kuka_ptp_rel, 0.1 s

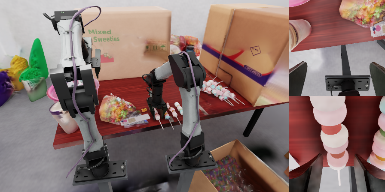R joints 16 109 70 -51 0 11, 285 -100 17, 0 0 -100, 9 -100 0, 43. L joints 11 85 110 -88 5 11, 272 232 309, 47 0 -89, -2 -100 -1, 87. Camera -377 59 637, 81 -10 -58, -12 -99 0

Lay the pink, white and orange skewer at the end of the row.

R: PTP_REL {A1 0.15, A2 -0.35, A3 0.62, A4 -1.48, A5 0.13, A6 -0.13}
R: GRIP(44.5)
